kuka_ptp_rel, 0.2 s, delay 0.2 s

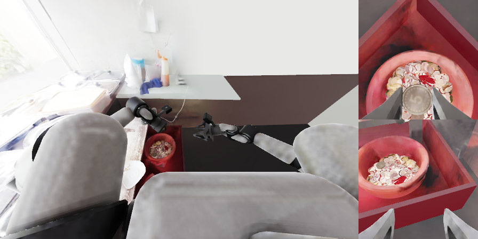R joints -2 61 -28 -127 26 11 -38, 435 -39 36, 22 87 -44, 97 -25 -1, 45. L joints -14 55 -21 -134 48 74 -4, 457 150 38, 30 -29 -91, -68 -73 1, 27. Torso joints 694. Base. Camera 64 58 513, 70 0 -71, 0 -100 0

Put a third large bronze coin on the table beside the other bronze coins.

R: GRIP(46.2)
L: PTP_REL {A1 -1.15, A2 6.09, A3 0.11, A4 1.08, A5 -2.92, A6 -4.91, A7 -7.85}
L: GRIP(21.9)
